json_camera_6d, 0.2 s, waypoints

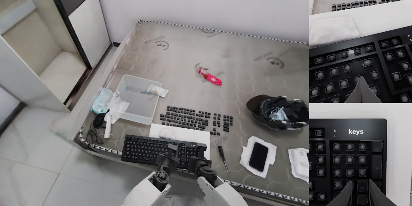R 211 293 786, 5 3 100, 99 11 -6, 22. L 86 266 822, 30 -28 91, 92 33 -20, 0. Base. Camera 970, 1 -54 -84
{"right": {"position": [0.211, 0.293, 0.786], "rotation": [0.108, -0.994, 0.022, 0.993, 0.107, -0.056], "gripper": 0.022}, "left": {"position": [0.086, 0.266, 0.822], "rotation": [0.242, -0.902, -0.358, 0.924, 0.327, -0.198], "gripper": 0.000}, "base": [0.000, 0.000, 0.000]}

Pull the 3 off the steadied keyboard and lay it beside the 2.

{"right": {"position": [0.211, 0.294, 0.787], "rotation": [0.113, -0.993, 0.018, 0.992, 0.111, -0.060], "gripper": 0.021}, "left": {"position": [0.085, 0.266, 0.822], "rotation": [0.247, -0.905, -0.346, 0.925, 0.327, -0.194], "gripper": 0.000}, "base": [0.000, 0.000, -0.001]}
